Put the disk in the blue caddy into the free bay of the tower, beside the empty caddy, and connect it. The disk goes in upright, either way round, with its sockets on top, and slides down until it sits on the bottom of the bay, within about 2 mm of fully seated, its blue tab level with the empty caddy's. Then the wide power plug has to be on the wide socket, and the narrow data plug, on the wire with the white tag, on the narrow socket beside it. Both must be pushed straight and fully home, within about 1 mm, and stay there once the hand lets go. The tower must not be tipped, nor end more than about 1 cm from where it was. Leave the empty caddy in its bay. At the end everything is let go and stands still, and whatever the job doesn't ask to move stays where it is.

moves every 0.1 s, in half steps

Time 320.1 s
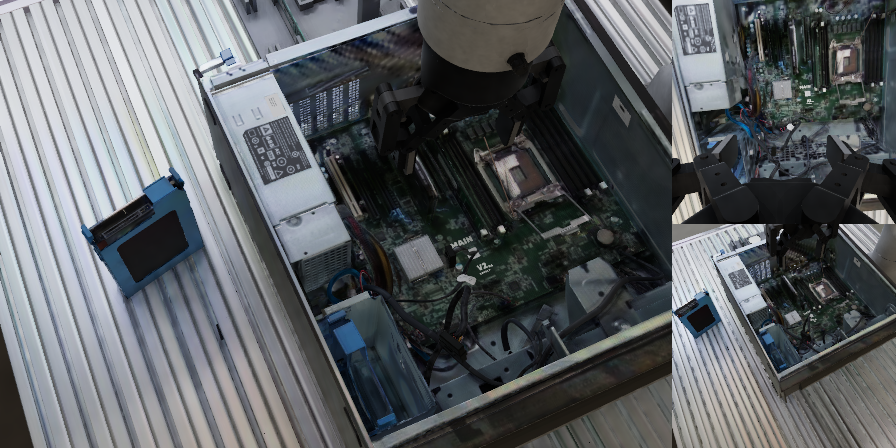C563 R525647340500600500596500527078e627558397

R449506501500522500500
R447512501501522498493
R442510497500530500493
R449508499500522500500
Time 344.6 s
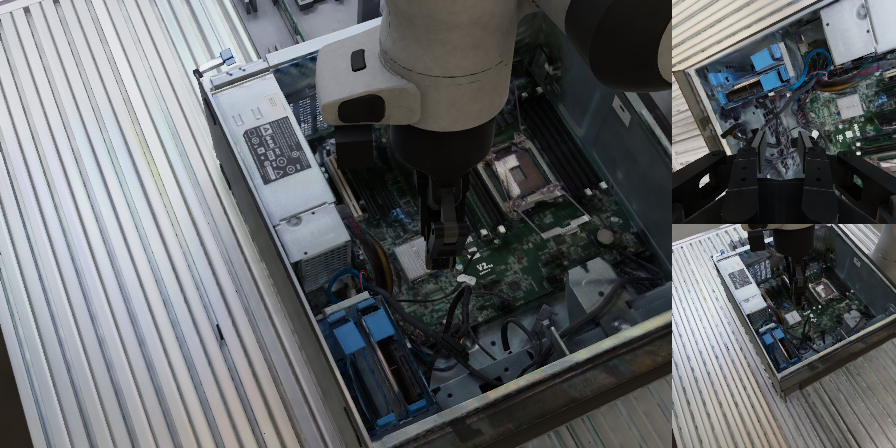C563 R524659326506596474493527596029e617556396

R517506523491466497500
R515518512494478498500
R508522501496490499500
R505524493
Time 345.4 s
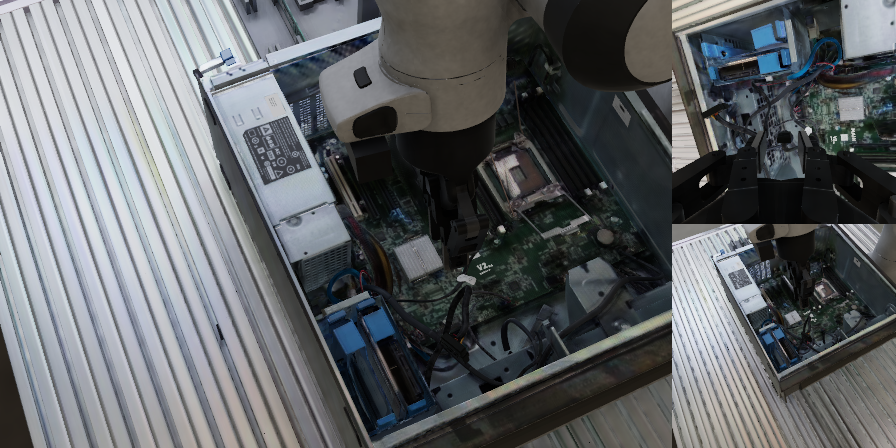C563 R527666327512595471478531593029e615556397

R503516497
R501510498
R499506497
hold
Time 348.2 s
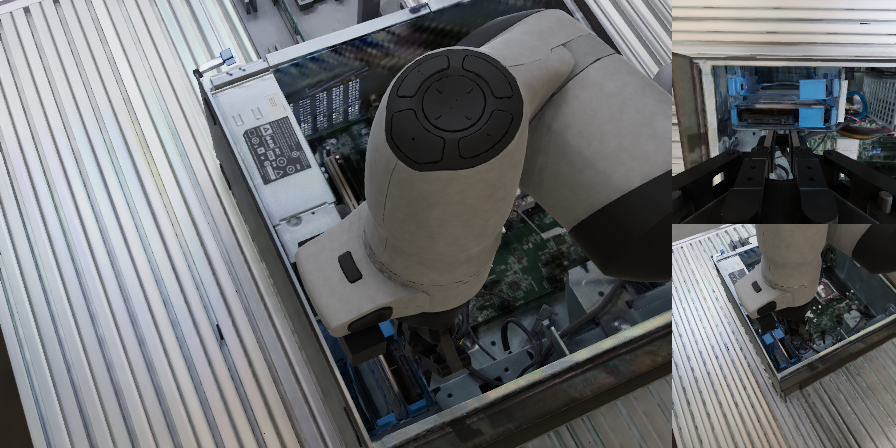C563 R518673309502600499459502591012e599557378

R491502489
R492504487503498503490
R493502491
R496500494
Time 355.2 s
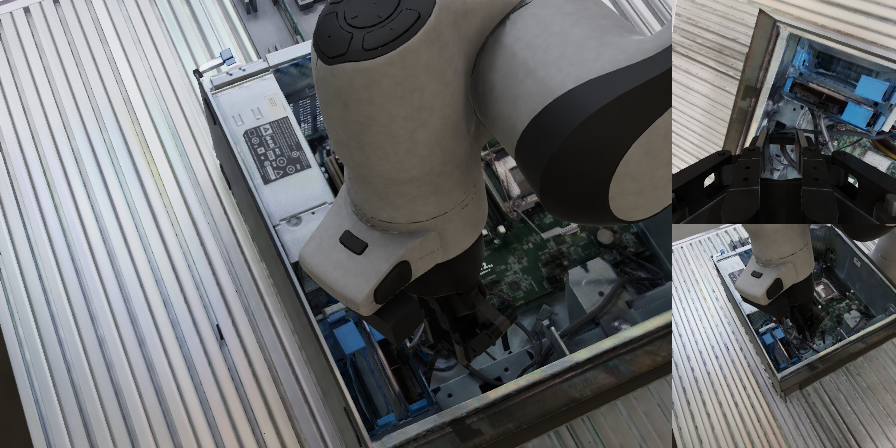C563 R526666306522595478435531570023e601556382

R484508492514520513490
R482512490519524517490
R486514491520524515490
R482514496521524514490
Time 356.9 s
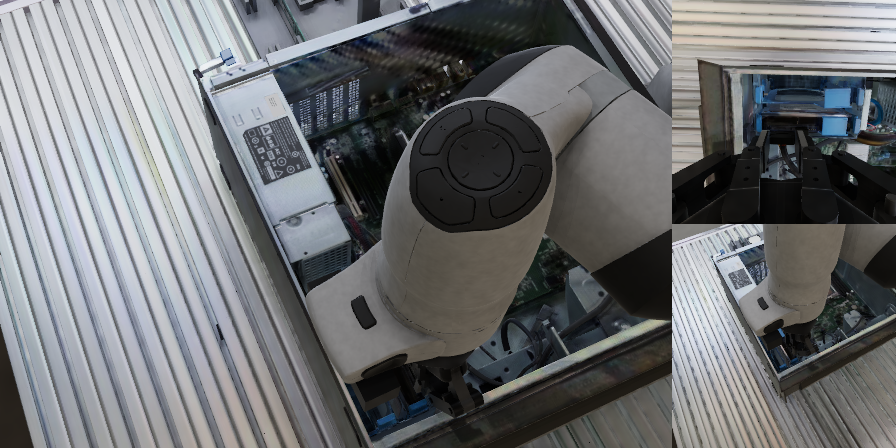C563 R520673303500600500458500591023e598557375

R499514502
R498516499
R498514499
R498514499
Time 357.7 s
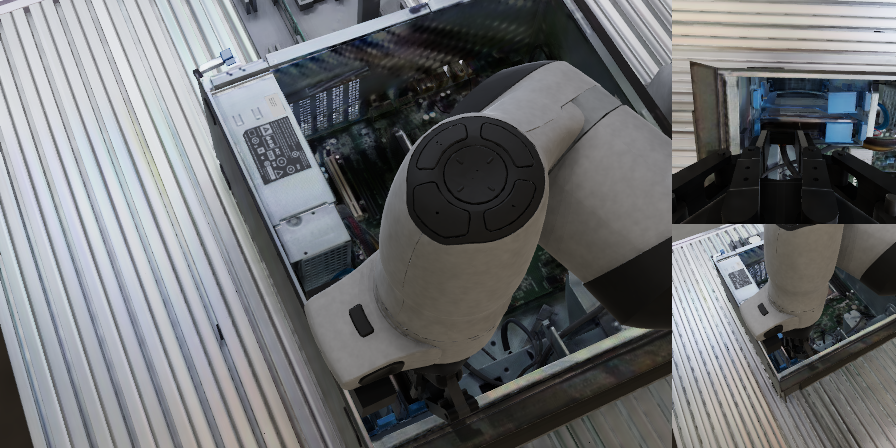C563 R519676302499600500458500591023e596558374

R503526503
R503530503
R503528503
R503524503
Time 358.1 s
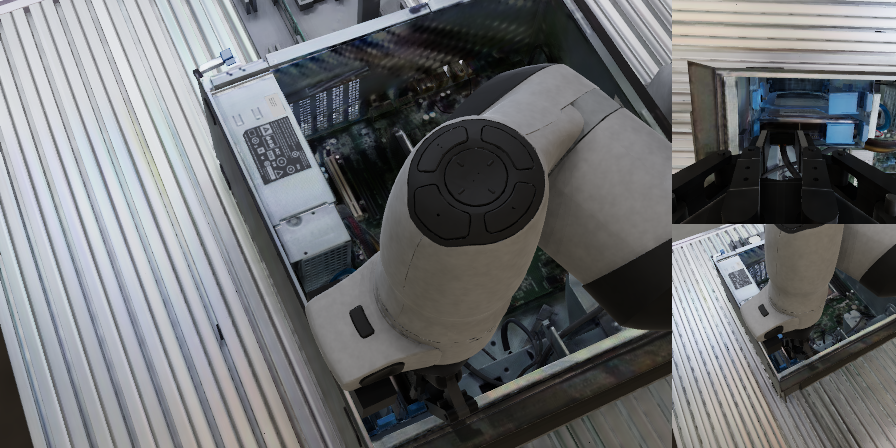C563 R519677302499600500458500591023e596558374

R503524503
R503524503
R503524503
R503524503
R503524503
R503524503
R501516503
R502508501
R500502500
R500502500501502498514
R498502499501502498505
R500502500501500498505
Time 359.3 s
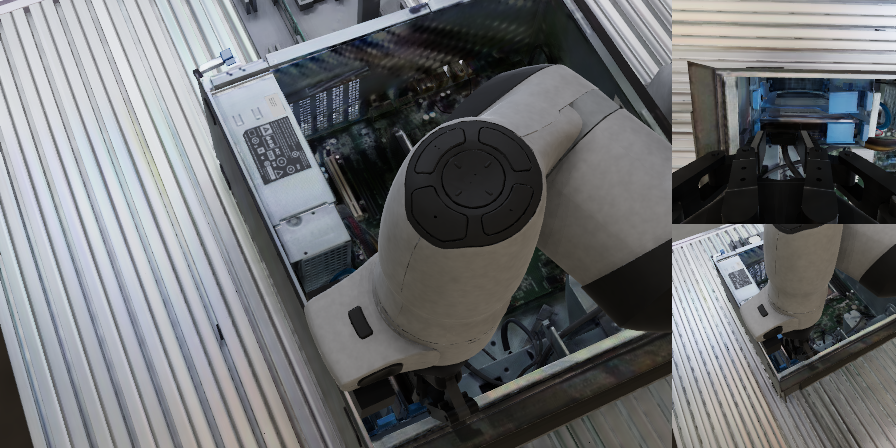C563 R519677302500600500459500591029e596558374

hold
R500496500
R500490500
R500486500
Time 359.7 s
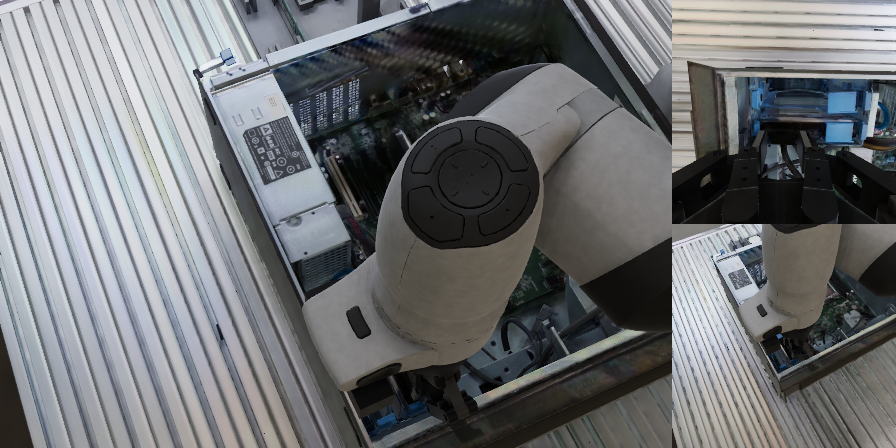C563 R519676302500600500459500591028e596558374

R502484501
R502490501500500500480
R500496500500500500480
R500498500500500500484
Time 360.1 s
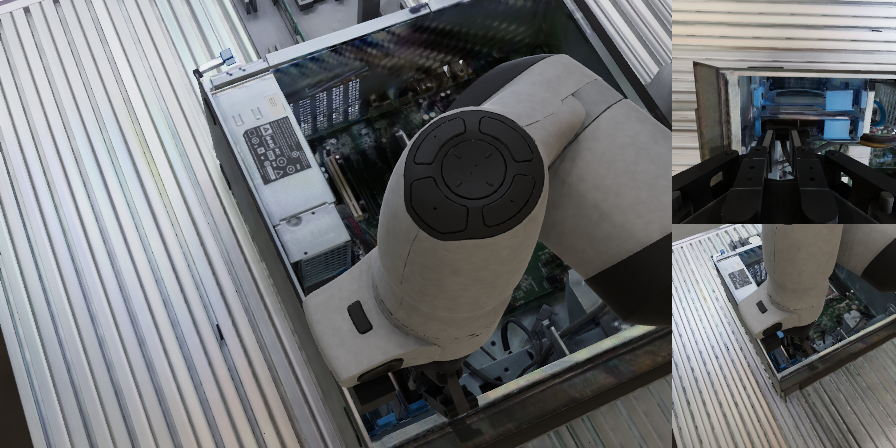C563 R519674302500600500459500591011e597557375

R500498500500500500493
R500504500
R500510500
R500516500
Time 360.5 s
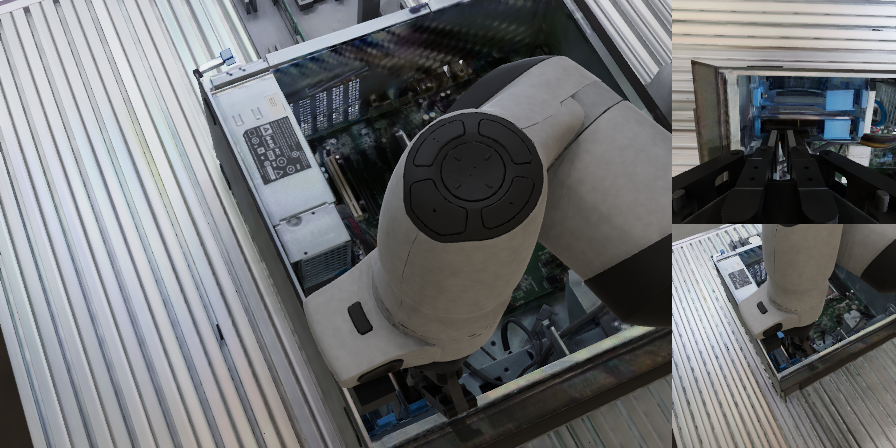C563 R519675302500600500459500591008e597558374

R498516499
R500518500
R502520501
R502520501
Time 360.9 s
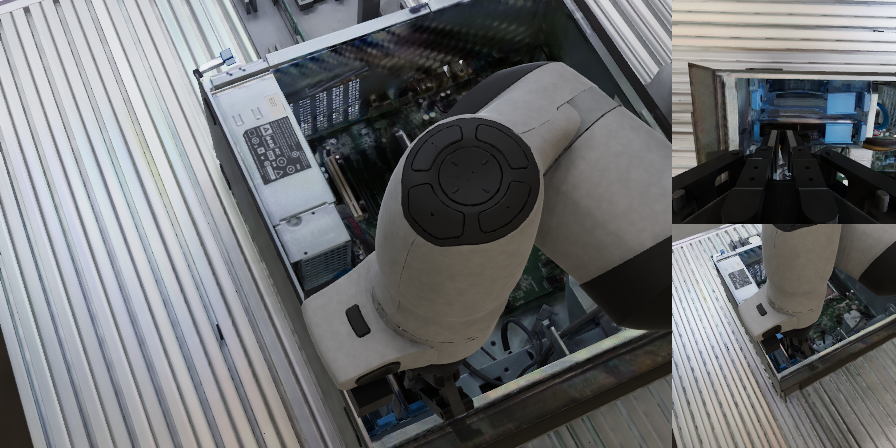C563 R519676302500600500459500591008e596558374

R504516501
R504516501
R504516501
R504516501
R504516501
R504516501
R504516501
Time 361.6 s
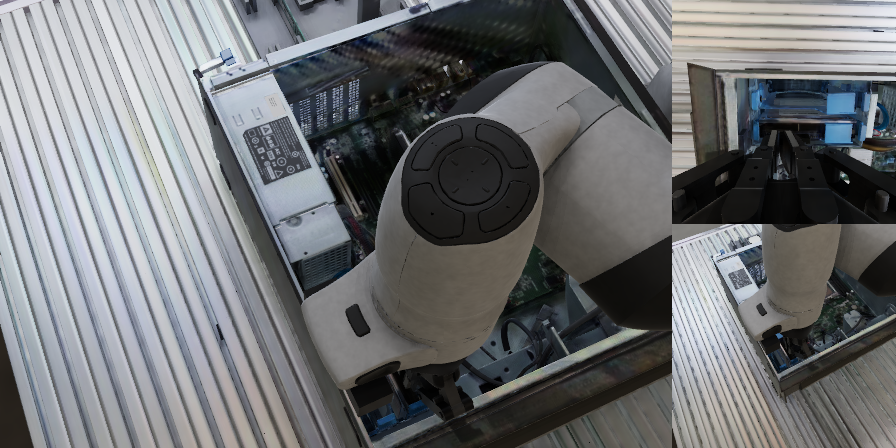C563 R519676302500600500459500591008e597558374

R502480501500500500525
R502444501500500500525
R502402501501500498540
R499380502503500499540
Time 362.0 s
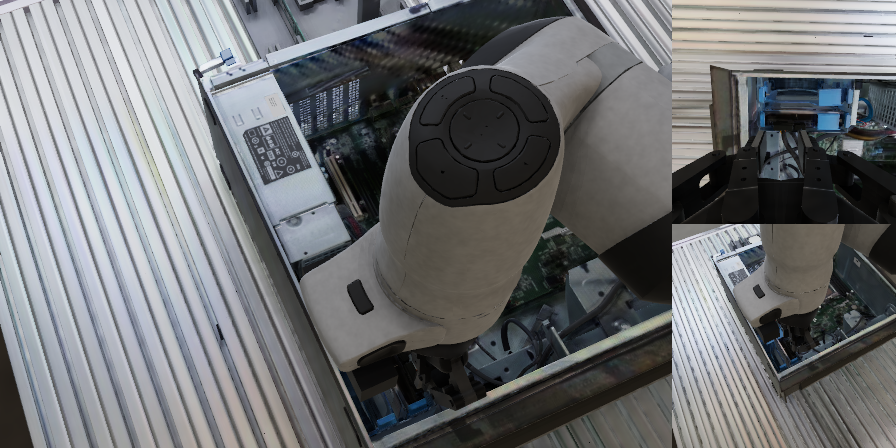C563 R519663302500600500459500591034e600557378

R499432502503500499540
R500486500502500501540
R500518500500500500537
R498506499500500500528
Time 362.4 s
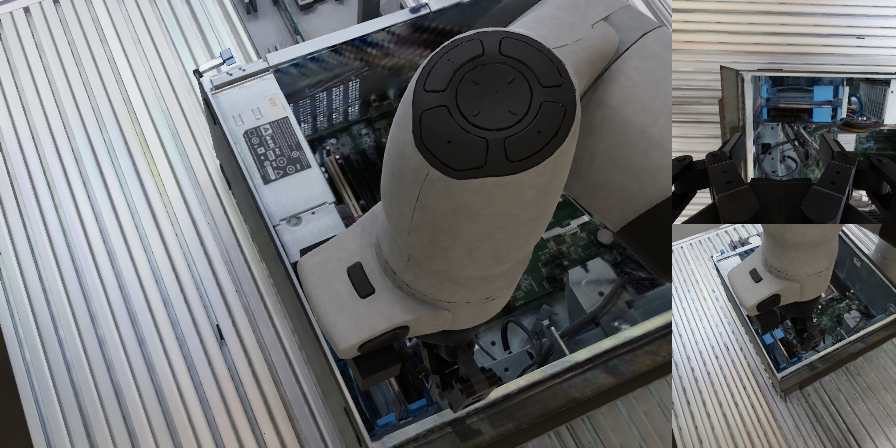C563 R519658302500600501459500591070e602556379

R498494499500500500519
R500498500500500500510
hold
hold
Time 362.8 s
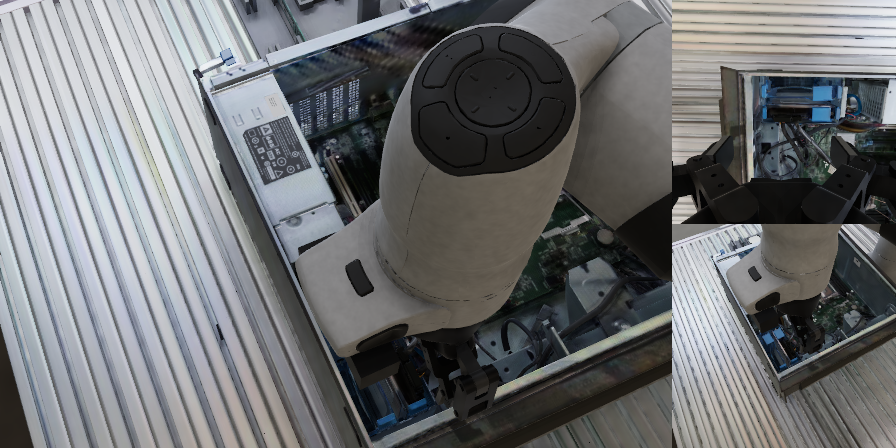C563 R519658302500600501459500591085e602556379

hold
hold
hold
hold
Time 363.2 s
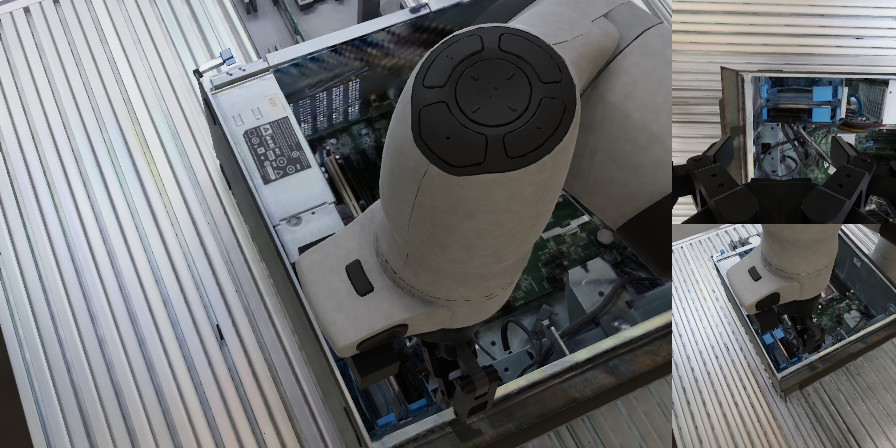C563 R519658302500600501459500591085e602556379

hold
hold
hold
hold
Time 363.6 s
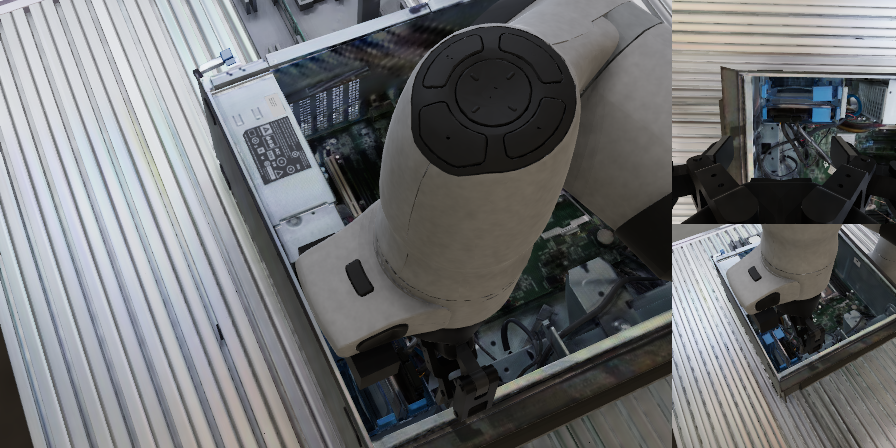C563 R519658302500600500459500591085e602556379

hold
hold
hold
hold
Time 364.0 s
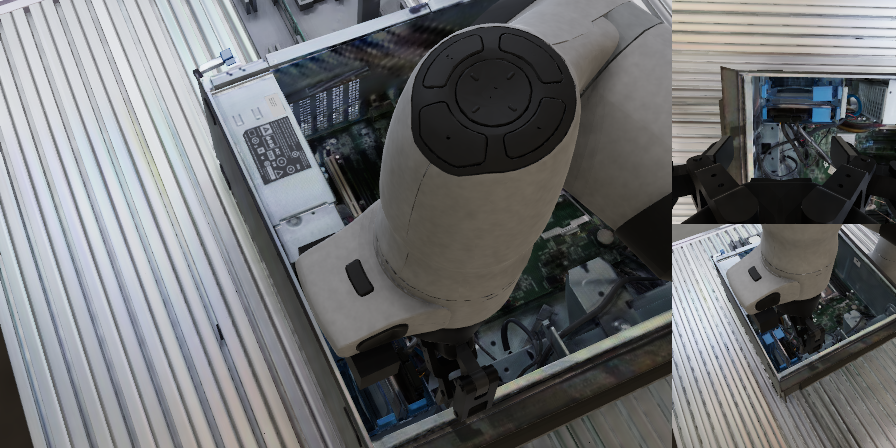C563 R519658302500600500459500591085e602556379

done
